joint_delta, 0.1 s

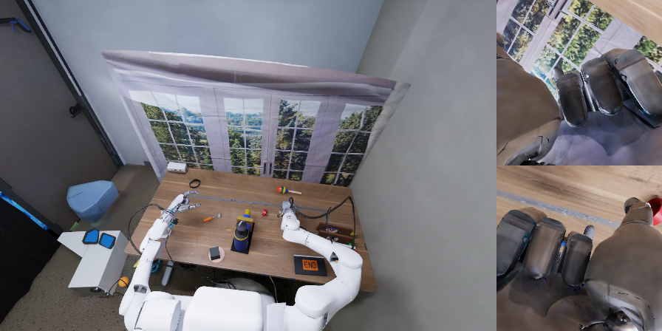R joints 6 -57 -87 -112 12 -60 -6, 626 -244 108, 10 11 -99, -85 53 -2, 49, tips -49 -140 228, -47 -201 228, -17 -148 123, 4 -150 118, 19 -160 112. L joints 56 37 -3 -79 -8 -29 -17, 598 266 240, 29 -90 -34, 95 31 0, 69, tips -77 120 226, -79 203 225, -34 144 124, -13 145 122, 3 152 113. Camera -98 -29 1280, 69 1 -72, 5 -100 4

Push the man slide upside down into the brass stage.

R465359542403533570467485t503495499i502507499 L500500500500500500500503t500500500i500500500
